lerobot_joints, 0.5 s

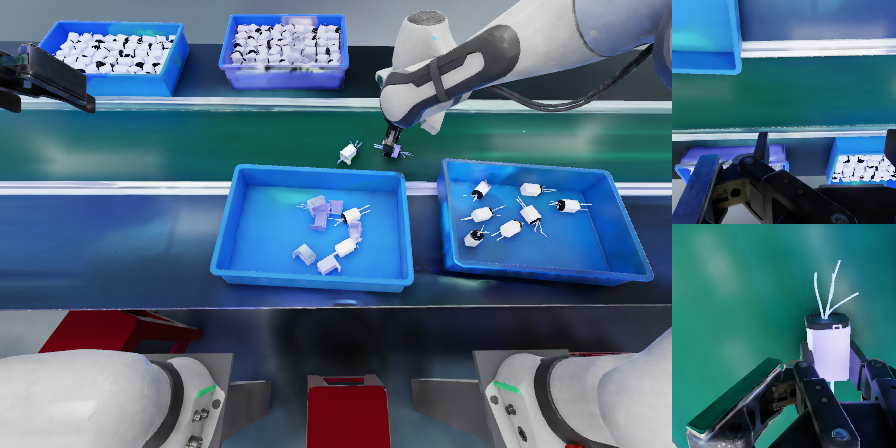R joints 5 38 16 -106 -16 142 -38, 602 -120 22, 0 0 -100, -93 37 0, 30. L joints 5 -62 6 -160 2 125 8, 344 399 387, 44 2 -90, -1 100 2, 88. Camera 35 52 655, 46 -2 -89, -1 -100 2
{"right_j1.pos": 4.6, "right_j2.pos": 38.1, "right_j3.pos": 16.1, "right_j4.pos": -105.6, "right_j5.pos": -15.5, "right_j6.pos": 142.1, "right_j7.pos": -38.2, "right_grip.pos": 34, "left_j1.pos": 5.2, "left_j2.pos": -61.9, "left_j3.pos": 5.6, "left_j4.pos": -160.2, "left_j5.pos": 2.4, "left_j6.pos": 124.9, "left_j7.pos": 7.7, "left_grip.pos": 100}

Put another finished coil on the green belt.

{"right_j1.pos": 4.5, "right_j2.pos": 37.4, "right_j3.pos": 16.2, "right_j4.pos": -106.5, "right_j5.pos": -15.4, "right_j6.pos": 142.0, "right_j7.pos": -38.3, "right_grip.pos": 0, "left_j1.pos": 5.2, "left_j2.pos": -61.9, "left_j3.pos": 5.6, "left_j4.pos": -160.2, "left_j5.pos": 2.4, "left_j6.pos": 124.9, "left_j7.pos": 7.7, "left_grip.pos": 100}
